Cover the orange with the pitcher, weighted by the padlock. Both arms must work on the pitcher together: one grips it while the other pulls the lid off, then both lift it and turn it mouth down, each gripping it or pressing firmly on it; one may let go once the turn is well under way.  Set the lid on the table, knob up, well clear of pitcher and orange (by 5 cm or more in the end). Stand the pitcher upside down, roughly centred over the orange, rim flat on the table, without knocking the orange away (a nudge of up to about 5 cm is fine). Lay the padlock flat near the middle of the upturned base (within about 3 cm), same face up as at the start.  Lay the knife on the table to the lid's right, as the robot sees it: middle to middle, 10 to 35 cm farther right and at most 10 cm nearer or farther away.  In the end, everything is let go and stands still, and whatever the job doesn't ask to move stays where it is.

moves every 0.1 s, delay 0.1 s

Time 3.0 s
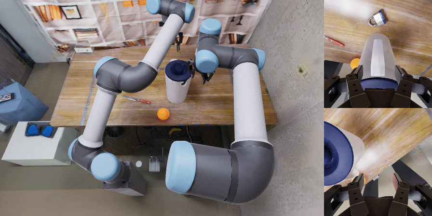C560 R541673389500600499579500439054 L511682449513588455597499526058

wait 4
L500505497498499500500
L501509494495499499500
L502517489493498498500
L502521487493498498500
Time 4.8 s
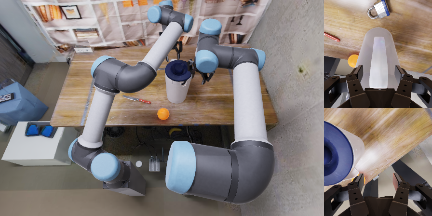C560 R541673389500600499579500439054 L512693443515583446596501528057

L500495500501500499460
L499495500501500500460
L499495501501500500469
L499495501501500500469
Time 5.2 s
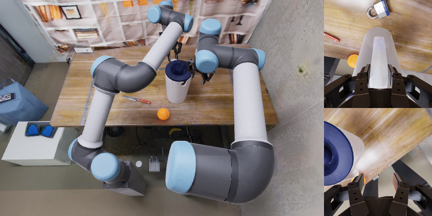C560 R541673389500600499579500439054 L512693443515583446596501528031

L500496500501500499469
L500497500
L499497500
L499496501
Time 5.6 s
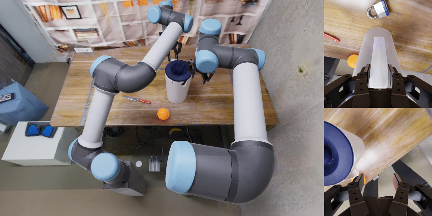C560 R541673389500600499579500439054 L512693443515583446596500528031

L499496501
L498494500501498500490
L496494499500496500490
R496499505501499500500 L488494496500487500490
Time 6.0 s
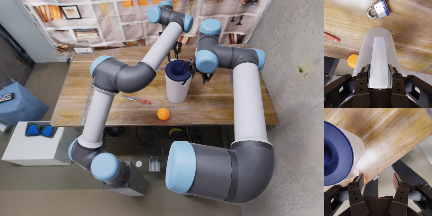C560 R541673389500600499579500439054 L512693443516583447596500529031

R491499511 L482493493501479500490
R478499529501496500500 L474493487501469500490
R469498544500494500500 L472492483501465499490
R459498558500491500500 L472493479501462499490
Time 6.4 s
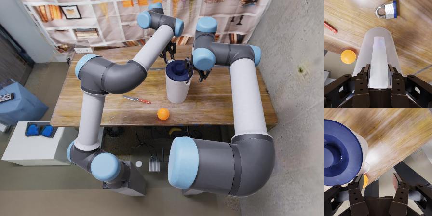C560 R536674395500600500581500441054 L506693440530583453584501555031

R457497561501491500500 L475494477501463500490
R464497551501493500500 L482495480501470500490
R473497539501495500500 L487495484501477500490
R486498520 L493495493501489499490
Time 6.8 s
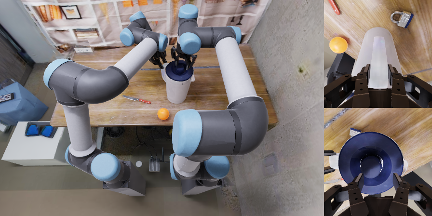C560 R522673414500600499586500449054 L498693432546583469554501584031

R494498510 L496496497501495499490
R500498502 L499496501
R500498502 L500497501
R500498502 L500495501
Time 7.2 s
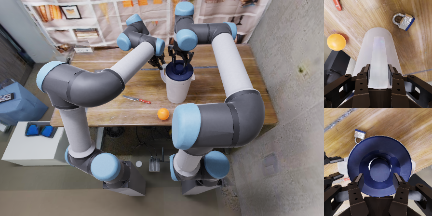C560 R519673418500600499587500451054 L496693430549583473547501588031

R500498502 L499496501
R501498501 L499496501
L500496501
L500496501
L500496501
L500496501
L500496501
L500496501
L500497500
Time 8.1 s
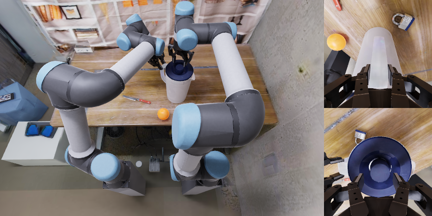C560 R520673418500600500587500451054 L496693430549583473547501588031

L500497500
L500497500
L500498500
L500498500
L500498500
L500498500
L500498500
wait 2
R500505500
R501511500
R502519500
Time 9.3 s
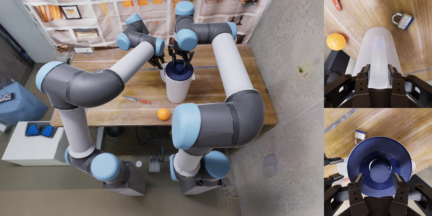C560 R520674418500600500587500451054 L496692430549583474547500588031

R503524500
R502522499
R501517499
R500510499
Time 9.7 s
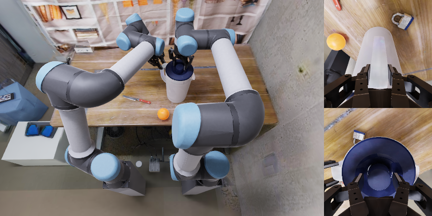C560 R520680418500600501587501451054 L496692430549583474547500588031

R500506500
R500505499
R500505499
R500504499
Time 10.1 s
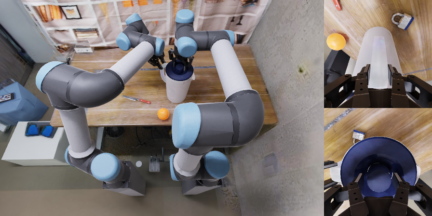C560 R520681418500600501587501451054 L496692431549583474547500588031

R500503500
R500503500499500500460
R500503500499500500460
R500503500499500500460
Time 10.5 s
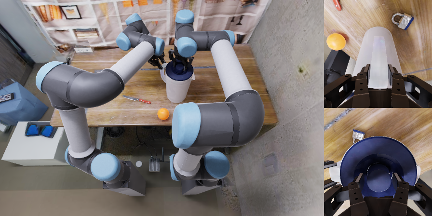C560 R521681418500600500587500451048 L496692431549583474547500588031

R500503500500500500460
R500503500500500500460
R500503500500500500460
R500503500
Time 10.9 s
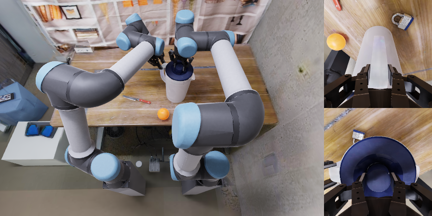C560 R521681418500600501587501451043 L496692431549583474547500588031

R500503500
R500502500
R500502500
R500502500
R500502500
R500502500
R500502500
R500502500
R500502500
R500502500
R500502500
R500495500
R500489500
R501474500
R502463501
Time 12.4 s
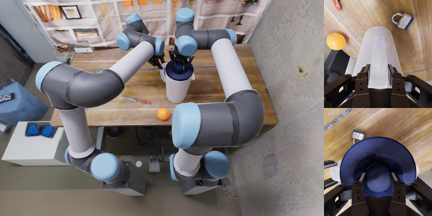C560 R521679418500600500587500451043 L496692431549583474547500588031

R517457509
R530460516
R550469526
R560475531
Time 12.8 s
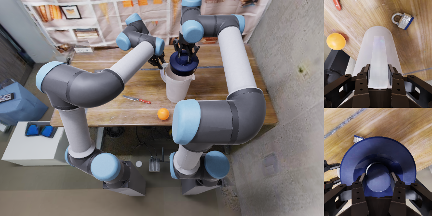C560 R528665422500600500587500451043 L496692430549583474547500588031

R568488535
R568496535
R561519532 L499501501499500499521
R555535529 L498501501498500497521
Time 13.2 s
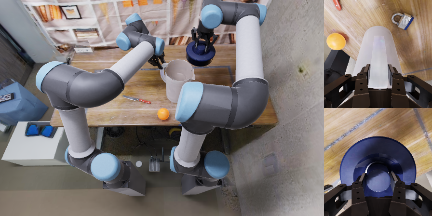C560 R552661435500600500587500451043 L496691431549583474547500588031

R540557521 L494505503494500490521
R530568515 L492509505491500484514
R517577508 L490516506486500477500
R513580506 L491519506484500474500
